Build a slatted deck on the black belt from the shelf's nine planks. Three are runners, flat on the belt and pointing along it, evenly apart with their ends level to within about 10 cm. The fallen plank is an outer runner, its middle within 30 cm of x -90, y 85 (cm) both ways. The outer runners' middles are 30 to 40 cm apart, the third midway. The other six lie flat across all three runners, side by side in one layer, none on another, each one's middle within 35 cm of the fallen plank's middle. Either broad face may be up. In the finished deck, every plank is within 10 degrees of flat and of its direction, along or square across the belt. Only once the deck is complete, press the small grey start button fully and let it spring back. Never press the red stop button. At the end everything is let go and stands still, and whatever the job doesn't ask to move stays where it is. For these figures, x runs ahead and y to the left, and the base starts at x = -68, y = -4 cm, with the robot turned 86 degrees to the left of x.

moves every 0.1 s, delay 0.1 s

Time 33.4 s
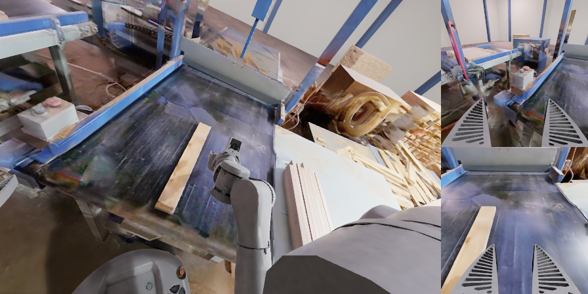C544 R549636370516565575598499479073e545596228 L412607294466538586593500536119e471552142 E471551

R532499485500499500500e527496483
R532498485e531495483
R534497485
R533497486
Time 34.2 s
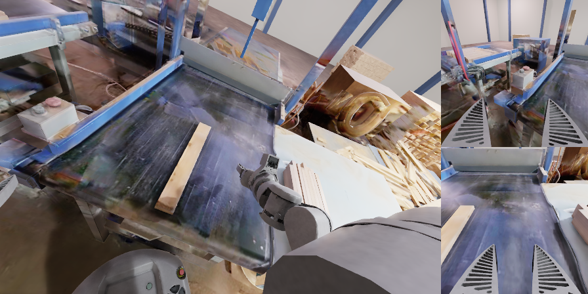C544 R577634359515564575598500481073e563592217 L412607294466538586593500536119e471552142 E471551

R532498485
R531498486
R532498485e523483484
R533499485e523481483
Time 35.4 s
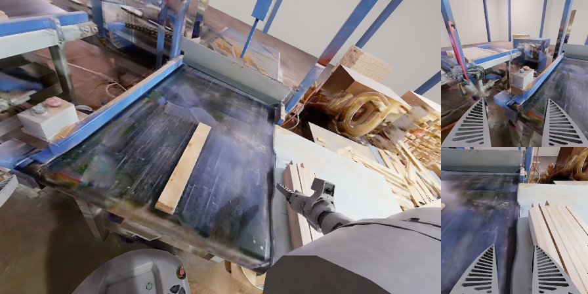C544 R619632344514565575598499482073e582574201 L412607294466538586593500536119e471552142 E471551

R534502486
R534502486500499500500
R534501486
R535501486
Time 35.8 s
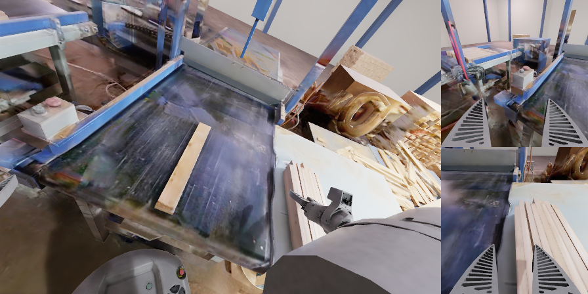C544 R632632339513565575599500483073e586570200 L412607294466538586593500536119e471552142 E471551

R535501486
R535501486
R535500487
R535500487500499500500
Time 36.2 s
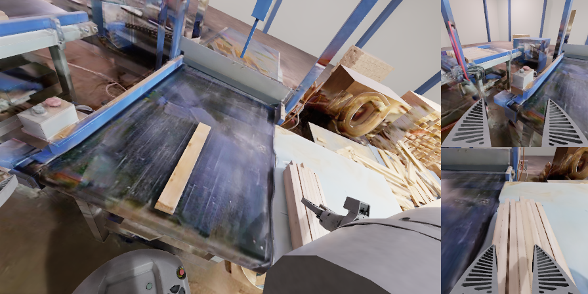C544 R646633334513565575599500483073e590567199 L412607294466538586593500536119e471552142 E471551

R535500487
R536500486
R534500487
R531499489
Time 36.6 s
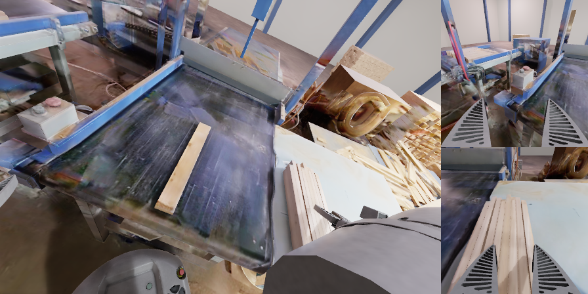C544 R660633329512565575599500484073e595565201 L412607294466538586593500536119e471552142 E471551

R522499493
R518499494
R516498494
R515498495
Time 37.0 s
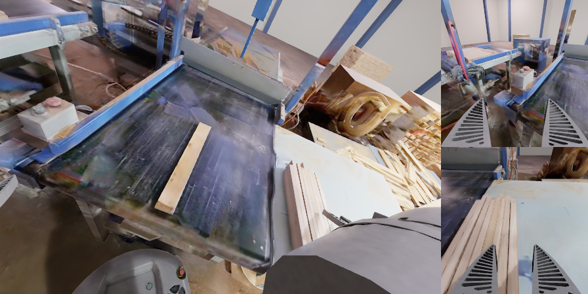C544 R669634325512565575599500484073e598564203 L412607294466538586593500536119e471552142 E471551

R513498496
R510498497
R506498498
R505498498
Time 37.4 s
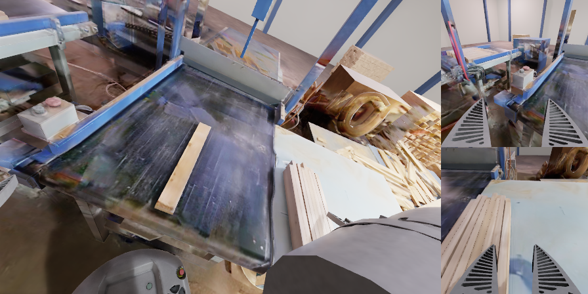C544 R673634324513565575599500484073e600564204 L412607294466538586593500536119e471552142 E471551

R506498498
R507498498
R506498499
R506498499
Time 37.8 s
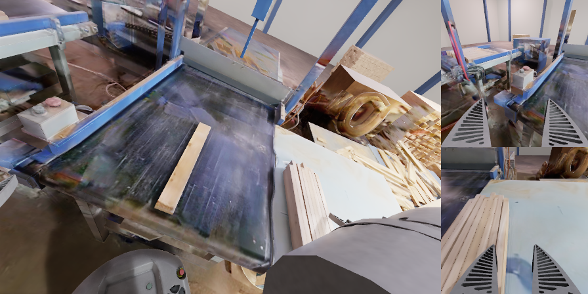C544 R675634323513565575599500484073e600564205 L412607294466538586593500536119e471552142 E471551

R505498499
R503497500
R501497501
R500498501
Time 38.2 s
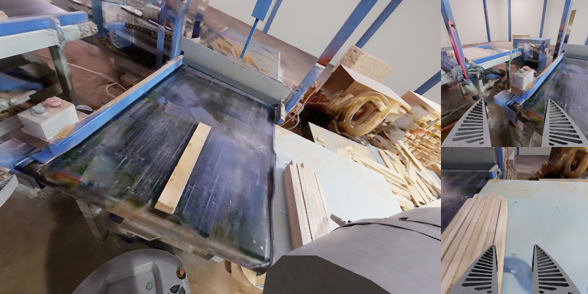C544 R677634323513565575599500484073e601564205 L412607294466538586593500536119e471552142 E471551

R500498501
R500498501
R501498501
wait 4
R499503500500498500500
R499506500
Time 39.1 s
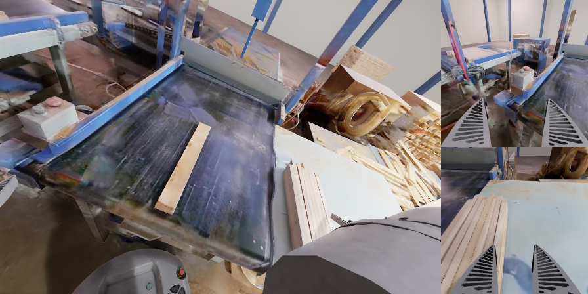C544 R677633323512564575599499484073e601564205 L412607294466538586593500536119e471552142 E471551

R498510495
R497511490
R501508491
R506504495
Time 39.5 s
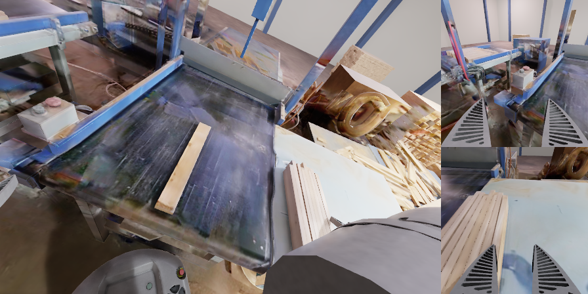C544 R677636320511564576599499486073e601564205 L412607294466538586593500536119e471552142 E471551

R512505496
R517505495
R517506496
R514506497
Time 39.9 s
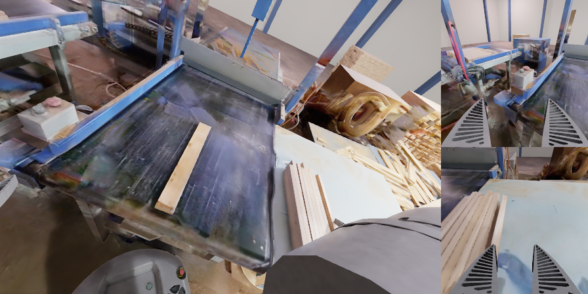C544 R682636319511564576599499486073e603564207 L412607294466538586593500536119e471552142 E471551

R510505498
R504503499
R506497500
R511492501
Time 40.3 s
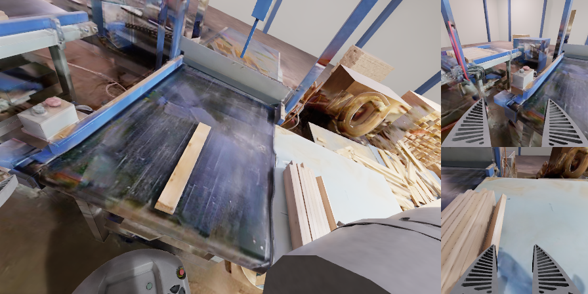C544 R686637318511565575599499486073e605564210 L412607294466538586593500536119e471552142 E471551

R508494501
R502498501
hold
hold
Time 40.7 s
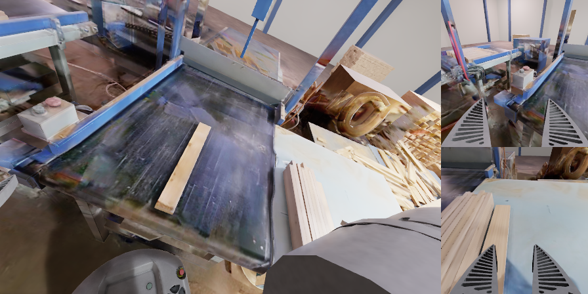C544 R689635318511564576599499486073e607564211 L412607294466538586593500536119e471552142 E471551

R496505502500500500540
R493510503500500500540
R486519508500501501528
R482524511500501501510
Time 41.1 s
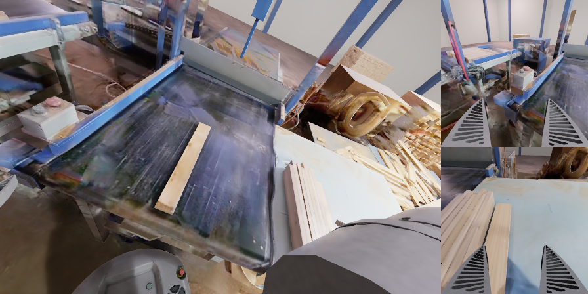C544 R687637319511565575599499486112e606565211 L412607294466538586593500536119e471552142 E471551

R486517508500501500505
R493516505
R495520503
R497518503
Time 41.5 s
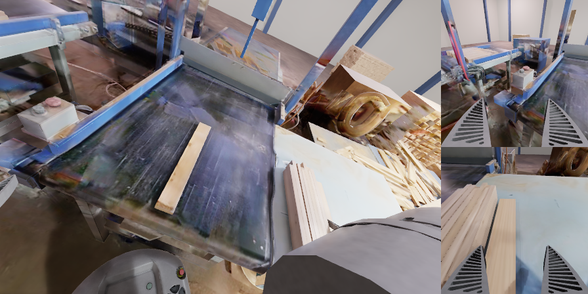C544 R683646321512565575599499485118e603568211 L412607294466538586593500536119e471552142 E471551

R498513503
R499510503
R503507502
R506504501
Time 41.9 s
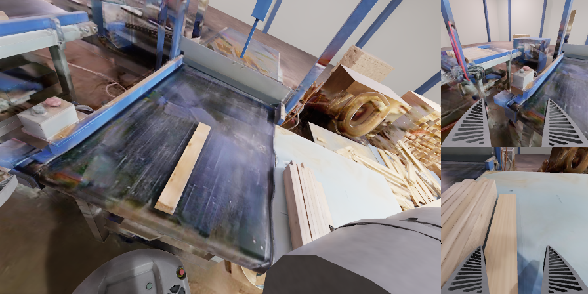C544 R683649321512565575599499485119e602570213 L412607294466538586593500536119e471552142 E471551

R506504500
R504503500
R500504500
R497506500
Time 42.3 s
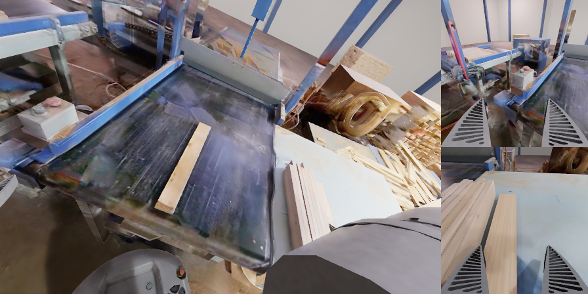C544 R684649322512564576599499485120e603571214 L412607294466538586593500536119e471552142 E471551

R495506501
R493507501
R495505501
R497504501
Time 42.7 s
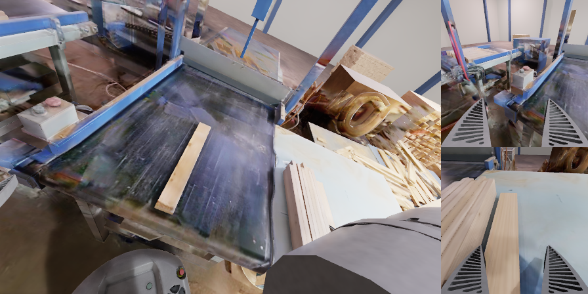C544 R683651322512565575599499485120e603571214 L412607294466538586593500536119e471552142 E471551

R498503501
R498503501
R498503501
R498502501
hold
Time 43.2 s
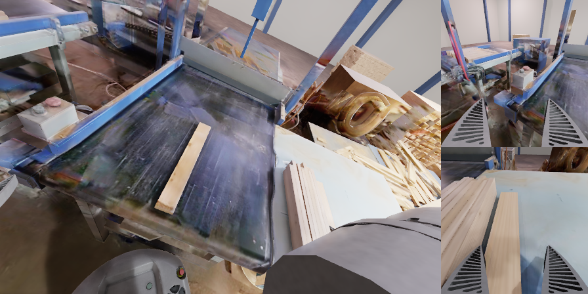C544 R683651322512565575599499485120e602571214 L412607294466538586593500536119e471552142 E471551

hold
hold
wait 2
R500501500500500500460
R500501500500500500460
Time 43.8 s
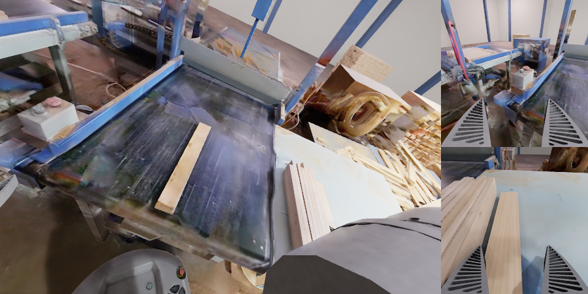C544 R682651322512565575599499485110e602572214 L412607294466538586593500536119e471552142 E471551

R501501499500500500460
R501500499500500500460
R501500500500500500460
R500500500500500500460
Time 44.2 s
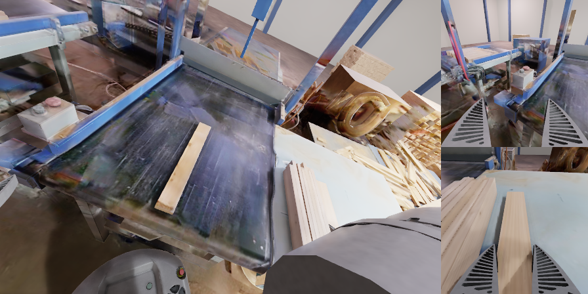C544 R682651322512564575599499485071e602572214 L412607294466538586593500536119e471552142 E471551

R500500500500500500460
R500490500
R500480500
R501463500
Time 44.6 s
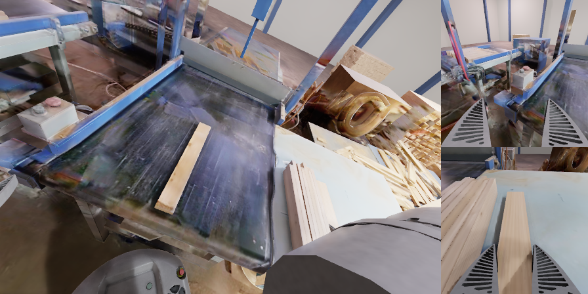C544 R682650322512565575599500485071e602571213 L412607294466538586593500536119e471552142 E471551

R502454499
R501455498
R500460498
R500476499
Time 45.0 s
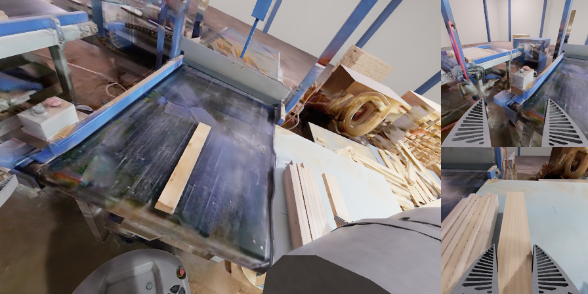C544 R682633322512564576599500485071e604564208 L412607294466538586593500536119e471552142 E471551

R501491499
R501497499
R501496500
R501496500
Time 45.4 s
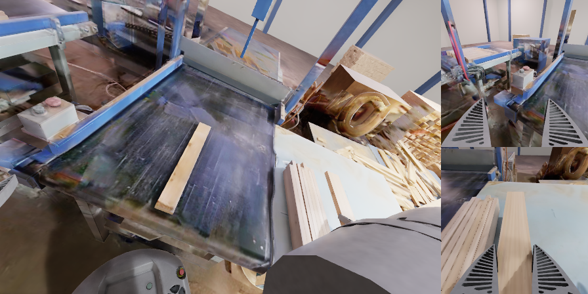C544 R682630322512565575599499485071e605561207 L412607294466538586593500536119e471552142 E471551

R501496501
R500497501
R500498501
hold
hold
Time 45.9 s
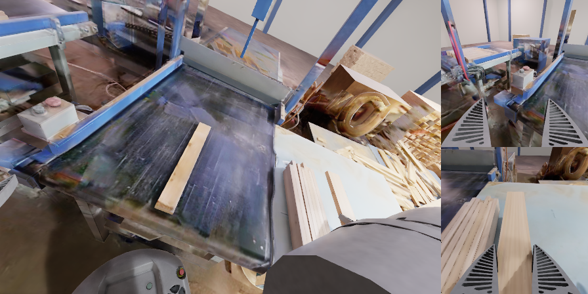C544 R682629322512565575599499485071e604561206 L412607294466538586593500536119e471552142 E471551

hold
R492500504
R483500507
R472502510
R466504511
R463503511
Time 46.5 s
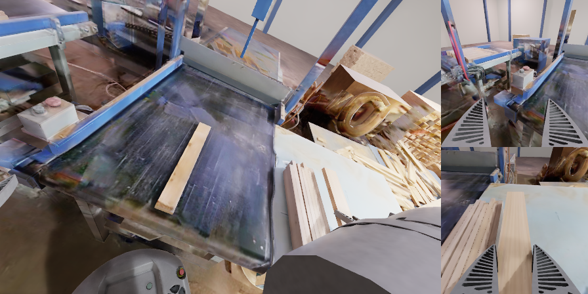C544 R675628325513564576599499485071e602562204 L412607294466538586593500536119e471552142 E471551

R463503511499501501490
R464503512
R463503513
R463502514
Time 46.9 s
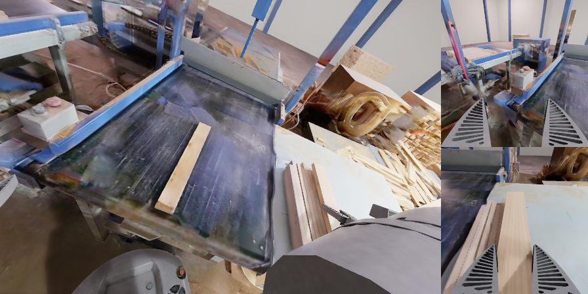C544 R661629330514565575599498483071e597563201 L412607294466538586593500536119e471552142 E471551

R462502514
R463502514
R463501515
R463501515501501501490
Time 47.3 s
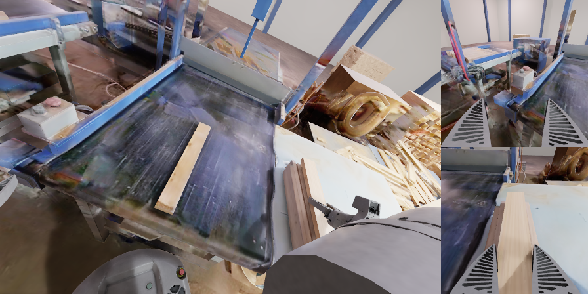C544 R648629334514565575599498483071e592565200 L412607294466538586593500536119e471552142 E471551

R462501515
R462501515
R463500515
R463500515
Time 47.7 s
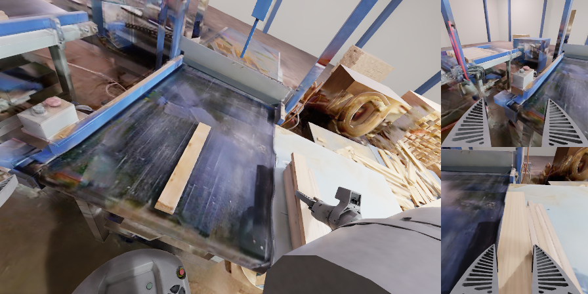C544 R634629339514565575598499482071e588569200 L412607294466538586593500536119e471552142 E471551

R463500516
R462501516
R462501516500500501490
R463501516
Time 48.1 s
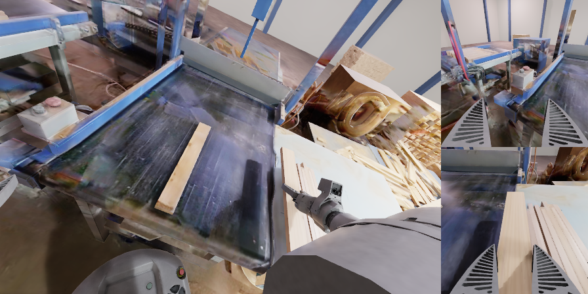C544 R620630344515565575598499482071e584573202 L412607294466538586593500536119e471552142 E471551

R463502517
R463502517501500500490
R465502516
R465502517
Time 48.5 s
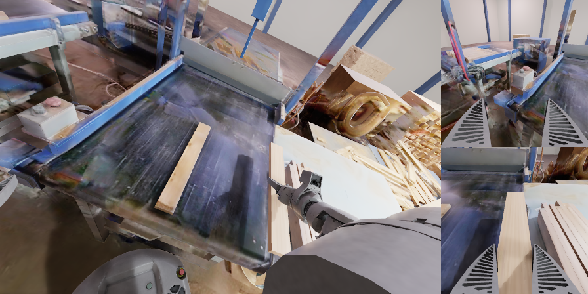C544 R605631349515565574598499481071e580580206 L412607294466538586593500536119e471552142 E471551

R466504516
R465504517501501500490
R465504517
R465504517
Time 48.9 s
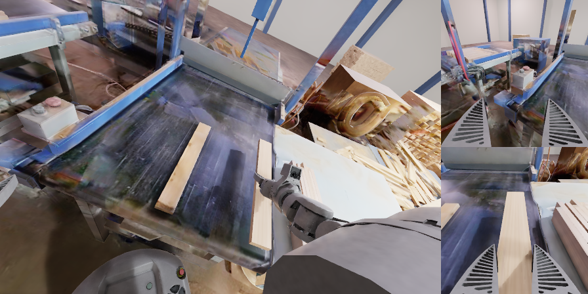C544 R591634354516565574598499480071e574586211 L412607294466538586593500536119e471552142 E471551

R467505517
R467505517
R467506516
R466506516
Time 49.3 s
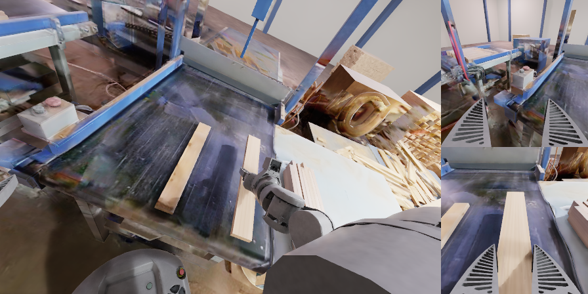C544 R578637359516565574598499480071e568591216 L412607294466538586593500536119e471552142 E471551

R467506517
R467506517501501500490
R467507517
R473512515
